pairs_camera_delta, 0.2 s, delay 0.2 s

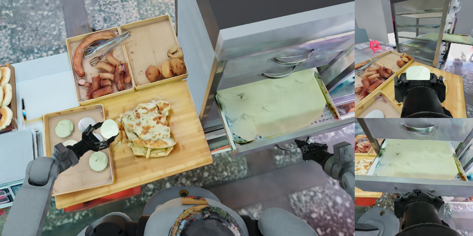R 452 88 952, -18 -31 93, 95 -29 9, 0. L -271 41 1035, 64 -49 59, 72 65 -23, 74. Camera 1241, 0 -31 -95

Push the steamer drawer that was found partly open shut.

R: position x=-18 y=-60 z=+17 rotation rx=+0.5 ry=-0.6 rz=-0.5 | L: position x=-49 y=+37 z=+16 rotation rx=-2.7 ry=-3.4 rz=-3.9 grip=-1
